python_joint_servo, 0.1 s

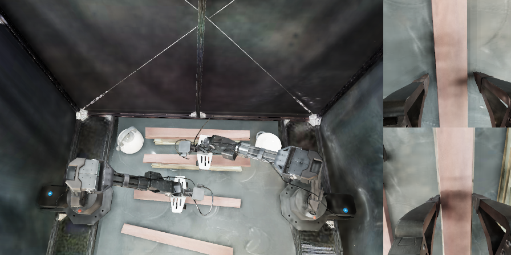R joints -24 22 2 7 53 -26, 179 -11 82, 0 26 -97, 100 -1 -1, 42. L joints 3 18 26 -2 32 8, 20 52 11, -1 -26 -97, -100 6 0, 62. Camera -190 11 1251, 41 1 -91, 3 -100 0
right.servo_j([-0.417, 0.384, 0.033, 0.116, 0.922, -0.461])
right.gripper.move(0.042)
left.servo_j([0.054, 0.316, 0.462, -0.028, 0.557, 0.143])
left.gripper.move(0.062)

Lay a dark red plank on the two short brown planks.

right.gripper.move(0.032)
left.gripper.move(0.059)
